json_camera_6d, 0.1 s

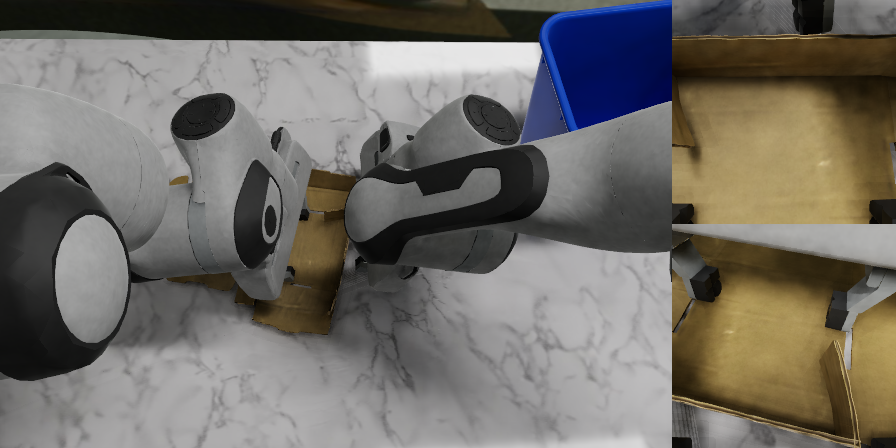R 34 9 1035, -44 41 80, -4 -90 44, 78. L -55 23 1036, 28 47 84, -20 88 -43, 75. Camera 958, 0 -43 -90
{"right": {"position": [0.034, 0.009, 1.035], "rotation": [-0.895, -0.161, -0.416, -0.044, -0.896, 0.441], "gripper": 0.078}, "left": {"position": [-0.055, 0.023, 1.036], "rotation": [0.939, 0.046, -0.342, -0.200, 0.880, -0.430], "gripper": 0.075}}

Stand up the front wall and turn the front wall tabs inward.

{"right": {"position": [0.039, 0.021, 1.028], "rotation": [-0.893, -0.282, -0.350, 0.111, -0.892, 0.438], "gripper": 0.078}, "left": {"position": [-0.054, 0.026, 1.039], "rotation": [0.938, 0.046, -0.343, -0.201, 0.879, -0.433], "gripper": 0.078}}
